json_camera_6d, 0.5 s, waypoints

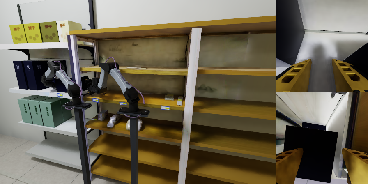R -483 -53 1317, -71 -16 68, 14 92 36, 91. L -803 -47 1484, 42 18 89, 91 -3 -42, 45. Camera 359, 0 -96 -26
{"right": {"position": [-0.483, -0.053, 1.317], "rotation": [0.688, -0.351, 0.635, 0.138, 0.923, 0.360], "gripper": 0.091}, "left": {"position": [-0.803, -0.047, 1.484], "rotation": [0.047, -0.983, 0.176, 0.906, -0.032, -0.423], "gripper": 0.045}}

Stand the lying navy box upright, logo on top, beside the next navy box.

{"right": {"position": [-0.520, -0.094, 1.292], "rotation": [0.638, -0.172, 0.750, -0.117, 0.942, 0.316], "gripper": 0.093}, "left": {"position": [-0.773, -0.048, 1.483], "rotation": [-0.045, -0.975, 0.220, 0.869, -0.147, -0.473], "gripper": 0.047}}
